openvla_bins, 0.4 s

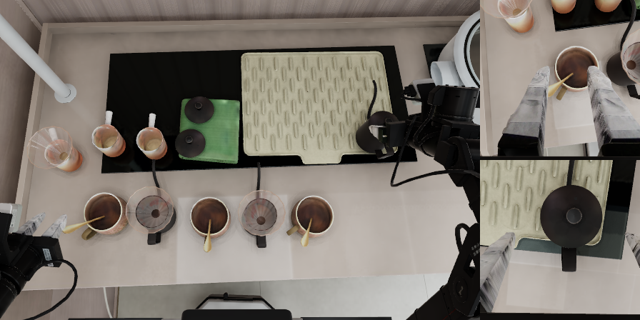R 336 -76 764, -7 -29 95, 99 -11 4, 100. L -333 104 622, 5 -51 86, 100 9 -1, 33. Camera 853, 1 -30 -95

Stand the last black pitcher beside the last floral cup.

129 127 129 128 128 128 255 128 128 128 128 128 128 87
